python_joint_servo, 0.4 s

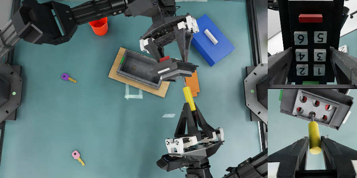R joints 44 24 17 -70 118 -13, -75 -138 214, 98 17 7, -18 82 54, 15. L joints 25 57 -47 -89 104 137, 39 -105 206, -98 -18 3, -16 78 -60, 48. Camera -149 -7 769, 21 1 -98, 0 -100 -1
right.servo_j([0.774, 0.418, 0.296, -1.218, 2.068, -0.220])
right.gripper.move(0.015)
left.servo_j([0.433, 0.992, -0.824, -1.556, 1.817, 2.392])
left.gripper.move(0.048)

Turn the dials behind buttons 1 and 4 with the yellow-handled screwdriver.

right.servo_j([0.772, 0.425, 0.293, -1.218, 2.057, -0.670])
right.gripper.move(0.000)
left.gripper.move(0.004)
